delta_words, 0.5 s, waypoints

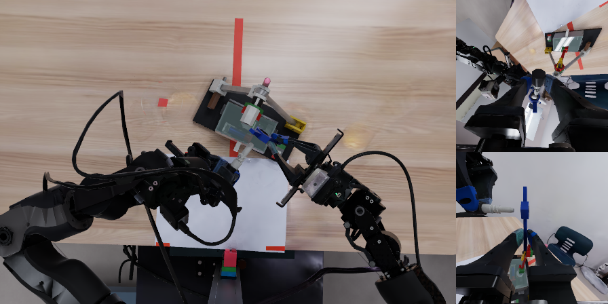R 77 891 83, -79 -9 60, 60 -27 75, 6. L 5 876 28, 54 84 7, -68 38 63, 22. Camera 1209, 0 100 7, 100 0 0

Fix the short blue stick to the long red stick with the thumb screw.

R left 11 down 5 near 10 tipnear 3 ccw 2 tipleft 1 close 6 L right 0 close 22
